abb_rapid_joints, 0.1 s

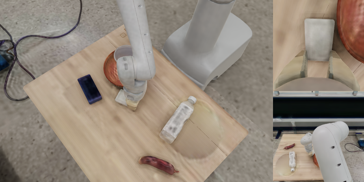R joints 25 50 24 89 -24 47 -58, 585 89 16, 3 0 -100, -90 -44 -2, 53. Camera 841 381 888, -30 -34 -89, -75 66 0
MoveAbsJ [24.9,49.6,24.2,89.0,-24.1,46.9,-57.9], vmax, fine, tool0;
g_MoveTo 53.3;

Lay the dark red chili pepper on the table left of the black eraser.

MoveAbsJ [24.9,49.2,24.1,88.1,-23.4,48.1,-58.8], vmax, fine, tool0;
g_MoveTo 42.5;
